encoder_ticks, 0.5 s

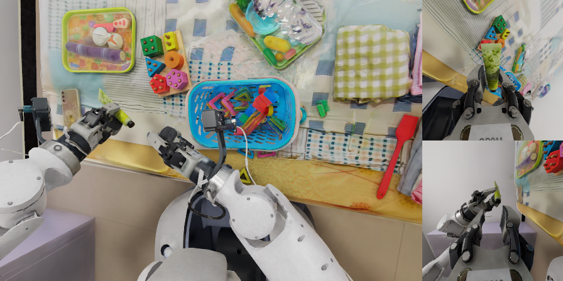R joints -78 -67 35 -78 26 -17 12, 413 90 248, 56 82 -2, -6 2 -100, 34. L joints 54 -44 -23 -101 -64 47 26, 468 198 236, 54 -10 -84, 66 -57 50, 28. Camera 454 -177 701, -10 31 -95, -3 -95 -31
1159,1281,2452,1159,2349,1854,2180,34,2663,1547,1782,901,1324,2582,2345,28

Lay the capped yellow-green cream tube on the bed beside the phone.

1117,1345,2464,1096,2358,1843,2174,34,2582,1633,1911,950,1433,2521,2165,0
